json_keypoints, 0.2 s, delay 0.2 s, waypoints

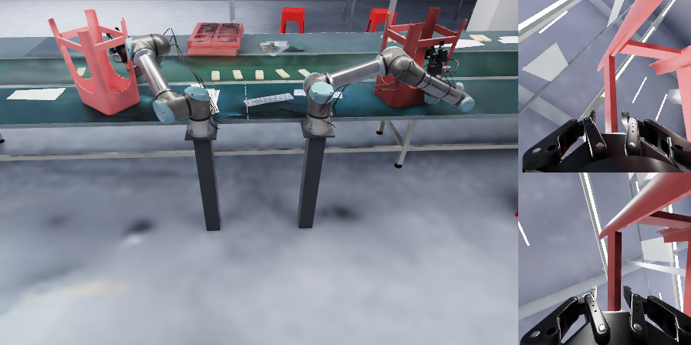R 218 -923 1129, 23 13 97, 94 25 -25, 58. L 435 793 1129, -11 27 96, -77 58 -25, 57. Camera -1540 59 1745, 77 -3 -64, -4 -100 0
{"right": {"points": [191.0, -938.6, 1013.5, 181.7, -932.7, 1139.2, 254.5, -913.6, 1119.6]}, "left": {"points": [447.9, 761.1, 1014.3, 405.3, 816.0, 1119.5, 465.2, 770.9, 1138.8]}}

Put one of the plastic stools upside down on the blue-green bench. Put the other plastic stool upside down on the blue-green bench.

{"right": {"points": [162.9, -947.7, 1001.1, 169.3, -937.6, 1126.6, 238.9, -920.0, 1097.8]}, "left": {"points": [469.9, 740.1, 1000.7, 416.6, 802.3, 1096.5, 474.9, 760.2, 1125.1]}}
